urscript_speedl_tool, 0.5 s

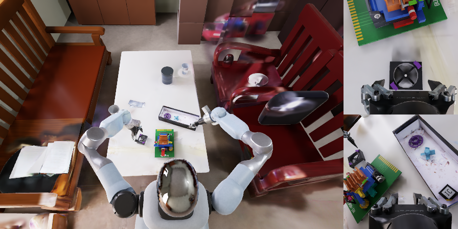R 162 1243 673, -58 81 11, 65 38 66, 32. L -229 1331 620, 25 96 -7, -30 1 -95, 92. Camera 1383, 2 85 53, 100 -2 0

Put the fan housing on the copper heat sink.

speedl(in_tool([0.000, 0.000, 0.000, 0.00, 0.00, 0.00]), a=5) # right
rq_move(174) # right
speedl(in_tool([0.003, 0.000, 0.041, 0.00, 0.00, 0.00]), a=5) # left
rq_move(28) # left
